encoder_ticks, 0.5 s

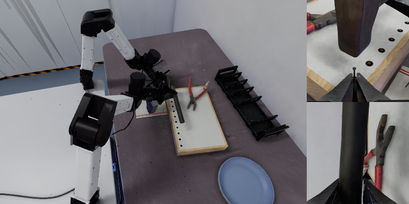R joints 57 124 74 28 62 113, 407 47 122, 98 -11 -19, -18 9 -98, 21. L joints -7 109 44 33 47 25, 403 123 58, 47 -80 -37, -86 -51 1, 4. Camera 209 -374 719, 13 55 -82, 97 -23 0
2692,3454,2892,2370,2750,3330,21,1963,3287,2552,2421,2585,2337,4

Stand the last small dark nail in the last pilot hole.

2696,3457,2908,2355,2747,3325,0,2023,3218,2528,2335,2629,2386,12
